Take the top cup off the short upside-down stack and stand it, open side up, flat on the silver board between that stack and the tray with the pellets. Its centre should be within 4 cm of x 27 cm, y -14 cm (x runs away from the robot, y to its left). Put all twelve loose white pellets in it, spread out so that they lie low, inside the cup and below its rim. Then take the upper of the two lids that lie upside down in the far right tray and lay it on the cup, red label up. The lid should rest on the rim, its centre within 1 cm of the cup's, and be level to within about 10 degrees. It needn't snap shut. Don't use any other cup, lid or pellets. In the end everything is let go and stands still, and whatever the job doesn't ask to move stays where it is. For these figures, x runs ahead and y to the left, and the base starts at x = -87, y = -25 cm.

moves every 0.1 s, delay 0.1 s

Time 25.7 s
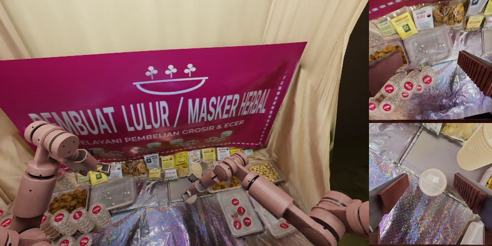C539 R504690358472590533576500565069e577610288 L413650353501595531600499498081e403618286 E500539

R501503500
R501503499
R501503500
R501502500500499500500
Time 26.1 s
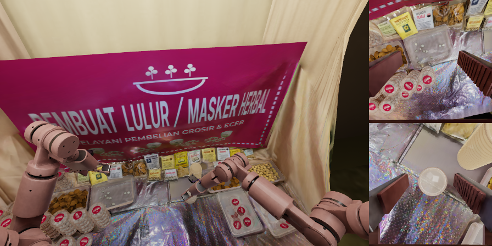C539 R504691357472590533576500565069e577610288 L413650353501595531600499498081e403618286 E500539

R501502500
R501503500
R501503500
R501503500
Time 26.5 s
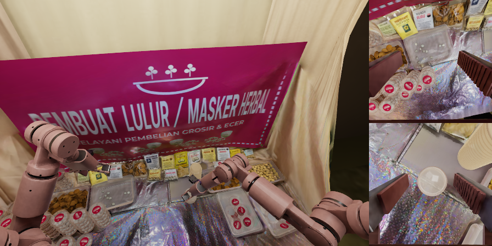C539 R504692358471590532575500566069e577610288 L413650353501595531600499498081e403618286 E500539

R500503500
hold
R500501500
R501502500
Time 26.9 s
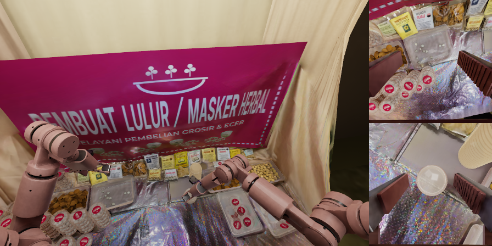C539 R505693357472590532575500566069e577610287 L413650353501595531600499498081e403618286 E500539

R501503500
R500503500
R500503500
R500503500
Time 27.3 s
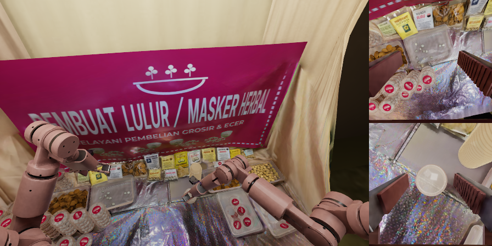C539 R505694358472590532575500566069e577610287 L413650353501595531600499498081e403618286 E500539

R501503500
R500502500
R500502500
R501503500
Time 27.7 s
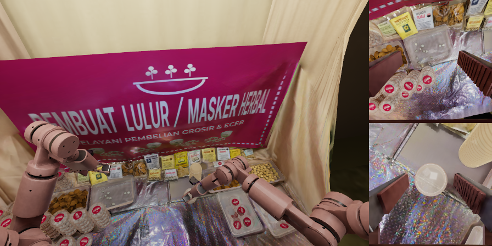C539 R505695358472590532575500566069e577610287 L413650353501595531600499498081e403618286 E500539

R500503500
R500503500
R500503500
R500502500
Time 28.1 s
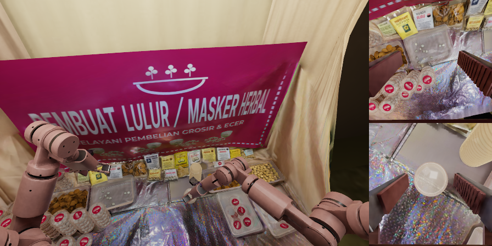C539 R505696358472590532575500566069e577610287 L413650353501595531600499498081e403618286 E500539

hold
hold
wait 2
R500500500499500500495
R500501500499500500495
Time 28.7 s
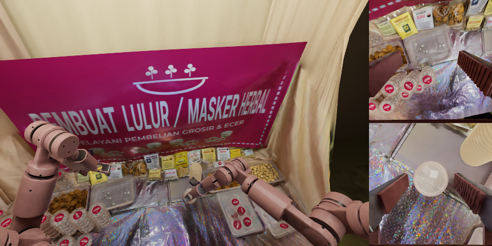C539 R505697358472590532575500566069e577610287 L413650353501595531600499498081e403618286 E500539

R500500501500500500495
R500500500500500500495
R500500499500500500495
R500500500500500500495
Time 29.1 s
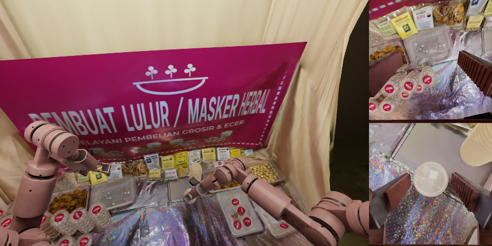C539 R505697358472590532575501566062e576610288 L413650353501595531600499498081e403618286 E500539

R500500501500500500495
R500500500500500500495
R500500500500500500495
R500500500500500500495
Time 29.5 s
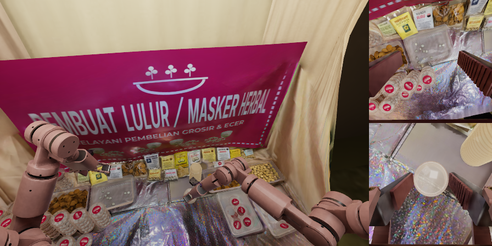C539 R505697358472590532575501566056e576610288 L413650353501595531600499498081e403618286 E500539

R500500500500500500495
R500500500500500500495
R500500500500500500495
R500500500500500500495
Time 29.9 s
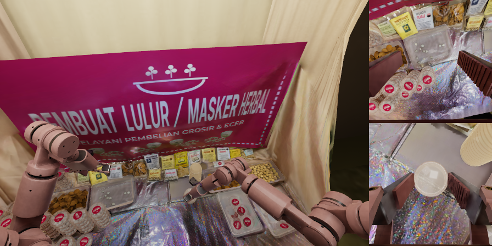C539 R505697358472590532575501566053e577610288 L413650353501595531600499498081e403618286 E500539

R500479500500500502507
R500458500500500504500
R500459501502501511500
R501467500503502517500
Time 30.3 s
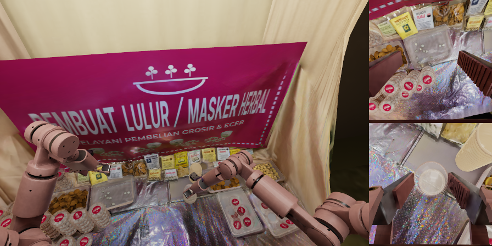C539 R504685358466588532575505566053e581612287 L413650353501595531600499498081e403618286 E500539

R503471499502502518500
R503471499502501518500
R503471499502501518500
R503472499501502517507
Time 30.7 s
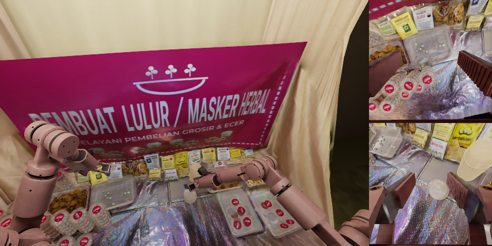C539 R504671357444575536573523565051e594619280 L413650353501595531600499498081e403618286 E500539

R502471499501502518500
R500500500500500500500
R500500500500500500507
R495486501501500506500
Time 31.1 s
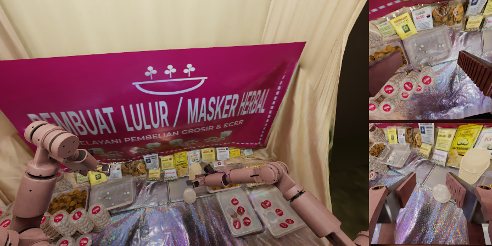C539 R505665357435566538570532564048e601621276 L413650353501595531600499498081e403618286 E500539

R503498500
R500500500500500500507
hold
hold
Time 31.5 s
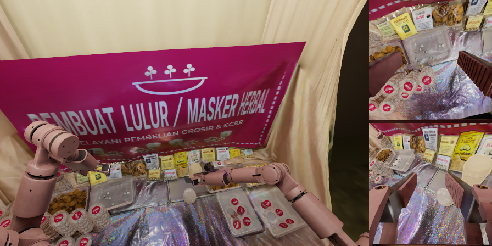C539 R504663357433563538569534564045e602621276 L413650353501595531600499498081e403618286 E500539

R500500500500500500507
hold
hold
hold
